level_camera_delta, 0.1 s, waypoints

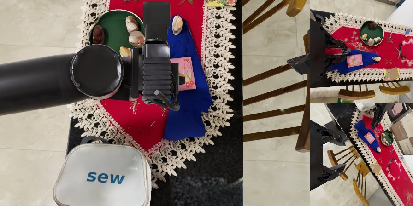R 284 693 327, -27 94 21, 60 0 80, 75. L -6 781 285, 1 97 25, 100 -1 -2, 20. Camera 846, -2 95 30, 100 2 0

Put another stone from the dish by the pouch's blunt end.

R500500501500501500501 L540496466501500501489
